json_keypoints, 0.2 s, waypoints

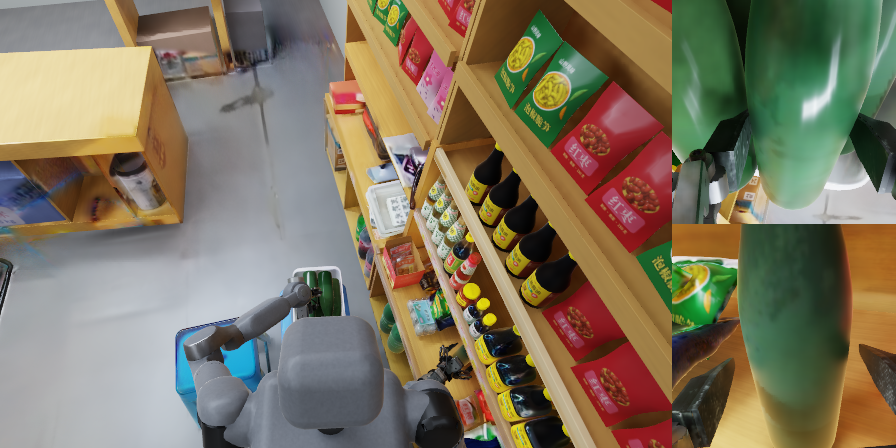R 290 -525 93, 55 -78 -29, -82 -58 0, 87. L 558 71 62, 40 -13 -91, -6 98 -17, 60. Camera -122 7 1573, 56 -3 -82, -3 -100 2
{"right": {"points": [224.2, -430.9, 128.0, 334.0, -493.9, 93.0, 246.9, -555.5, 93.1]}, "left": {"points": [509.4, 85.8, 170.2, 555.5, 109.8, 55.0, 560.4, 31.4, 68.1]}}

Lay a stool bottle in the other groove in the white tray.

{"right": {"points": [224.2, -430.9, 128.0, 332.9, -494.7, 93.0, 248.0, -554.7, 93.1]}, "left": {"points": [509.4, 85.6, 170.3, 555.9, 102.3, 56.2, 559.9, 38.7, 66.8]}}
